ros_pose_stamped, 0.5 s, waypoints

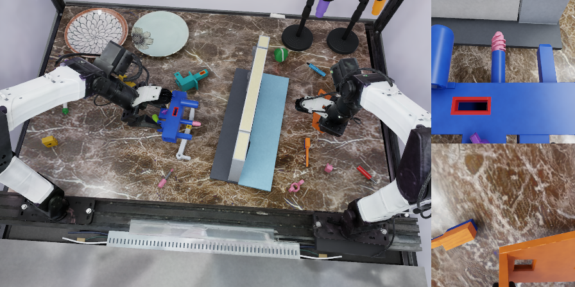R 275 -332 70, 5 8 -100, 91 -41 2, 5. L 247 136 130, -9 -71 -70, -99 10 2, 59. Camera -156 -26 926, 39 1 -92, 6 -100 2
right_pose: {position: {x: 0.2751, y: -0.3319, z: 0.0700}, orientation: {x: -0.838, y: -0.543, z: -0.043, w: 0.018}}
right_gripper: {position: 0.0047}
left_pose: {position: {x: 0.2471, y: 0.1360, z: 0.1302}, orientation: {x: 0.623, y: -0.681, z: 0.250, w: 0.293}}
left_gripper: {position: 0.0591}

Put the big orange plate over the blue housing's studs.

right_pose: {position: {x: 0.2617, y: -0.2937, z: 0.0956}, orientation: {x: -0.834, y: -0.500, z: -0.207, w: 0.105}}
right_gripper: {position: 0.0000}
left_pose: {position: {x: 0.2709, y: 0.0735, z: 0.1584}, orientation: {x: 0.607, y: -0.699, z: 0.246, w: 0.289}}
left_gripper: {position: 0.0472}
